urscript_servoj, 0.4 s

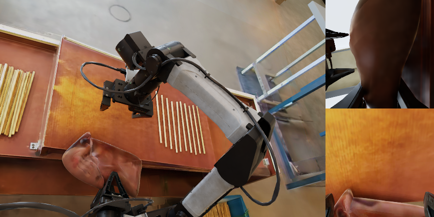R joints 27 104 93 -76 -5 40, 306 -60 161, 2 10 -100, -23 -97 -10, 92. L joints -97 90 17 31 -74 57, 133 -27 103, 93 -31 -18, -13 18 -98, 31. Camera 7 200 728, 40 -53 -75, -26 -85 47
servoj([0.4695, 1.8098, 1.6199, -1.3207, -0.0793, 0.7003]) # right
rq_move(16) # right
servoj([-1.6847, 1.5660, 0.2986, 0.5460, -1.2964, 0.9975]) # left
rq_move(173) # left

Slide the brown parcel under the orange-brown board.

servoj([0.3309, 1.6335, 1.5579, -1.3294, 0.0467, 0.4706]) # right
rq_move(15) # right
servoj([-1.8243, 1.4773, 0.3617, -0.0218, -1.3958, 0.5670]) # left
rq_move(208) # left
